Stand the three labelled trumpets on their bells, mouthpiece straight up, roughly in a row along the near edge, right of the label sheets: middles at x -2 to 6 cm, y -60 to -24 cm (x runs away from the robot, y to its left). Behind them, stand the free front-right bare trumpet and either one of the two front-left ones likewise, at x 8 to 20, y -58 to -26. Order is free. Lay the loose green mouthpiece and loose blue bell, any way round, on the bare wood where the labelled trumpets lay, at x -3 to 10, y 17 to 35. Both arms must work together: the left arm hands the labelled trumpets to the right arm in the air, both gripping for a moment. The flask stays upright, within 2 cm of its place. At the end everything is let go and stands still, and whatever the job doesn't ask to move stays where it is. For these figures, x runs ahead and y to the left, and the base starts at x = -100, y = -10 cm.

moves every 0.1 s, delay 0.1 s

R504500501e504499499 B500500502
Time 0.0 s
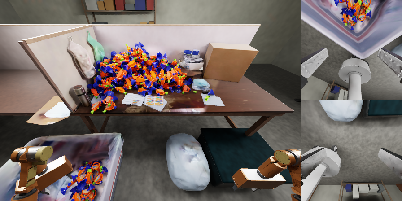C541 R616670275500599485600500498084e632644217 L384668278499599488575509566084e401649223

R515500503502498499500e515496497 L497500498
R527498506504494498500e529491493 L497500499
R539495508506491498500e543484490
R548489512508489497500e553477489
R552482514509487496500e562468488
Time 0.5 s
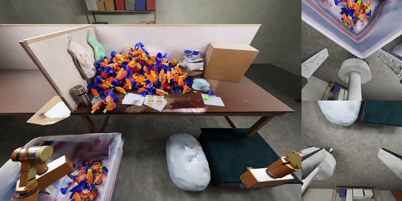C541 R630667279503600495599498512084e647636214 L384668278499599488575509566084e401649223

R553475517509484496500e567459490
R550467520510480496500e570449492
R542459523510478496500e569439495
R531452524509475497500e566431501
R518447527508473498500e560424508
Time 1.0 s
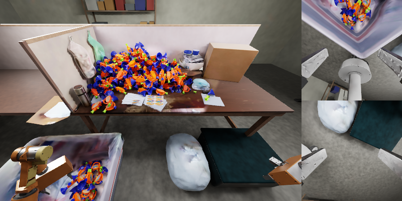C541 R651648291505598517587488548084e680610211 L384668278499599488575509566084e401649224

R502446526507473498500e552420515
R488448523506472499500e542419521
R475451521504472501500e532420526
R464456517502473502500e522425532
R458461512501475503500e514431535
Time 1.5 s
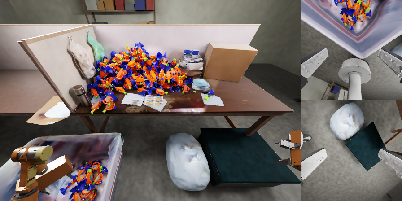C541 R641621302491596526552482584084e700572221 L384668278499599488575509566084e401649223

R456468507500478503500e506440534
R458476503499481503500e501451533
R464482501499485503500e498462527
R473488500499489502500e497473520
R485494500499494501500e498484513
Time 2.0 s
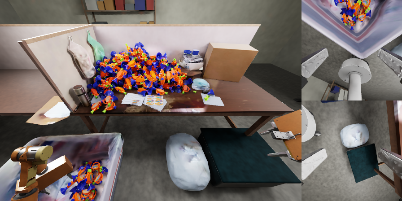C541 R620608303477595521523485596084e703548235 L384668278499599488575509566084e401649223

R495498501e499495505
hold
R501500502
R502500502
R502500502
hold
B505501502
B509503504
B514504505
